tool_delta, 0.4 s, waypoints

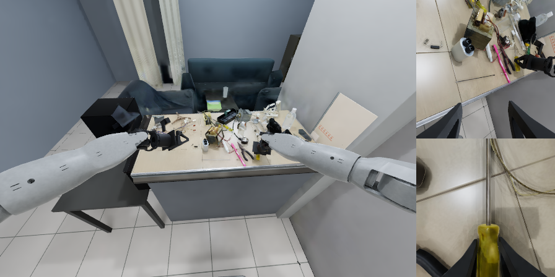R 317 689 579, 9 91 41, 97 1 -24, 22. L -120 491 481, 65 56 51, 73 -65 -22, 49. Base. Head -3 45. Camera 704, 0 70 71, 100 0 0

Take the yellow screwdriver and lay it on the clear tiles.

R491508490501495500478 L488525524470509496501 B500500500
